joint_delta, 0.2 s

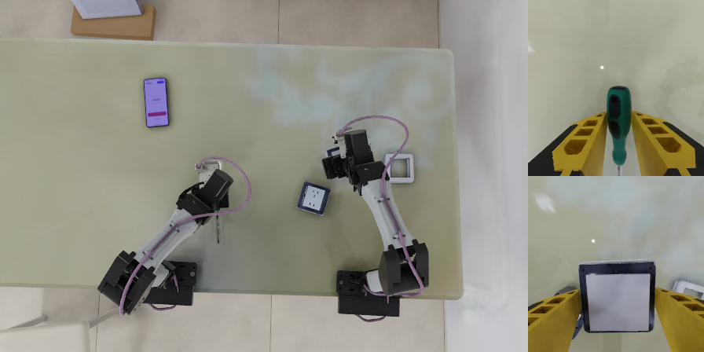R joints 15 97 68 -42 -1 -5, 359 -208 99, 31 10 -95, 35 -94 1, 86. L joints -34 83 44 -33 -8 -40, 253 167 58, 33 -6 -94, 11 -99 10, 29. Camera 133 14 1422, 12 1 -99, 5 -100 0

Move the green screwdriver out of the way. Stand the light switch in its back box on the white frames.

R429447460525491459485 L418537541495463408479
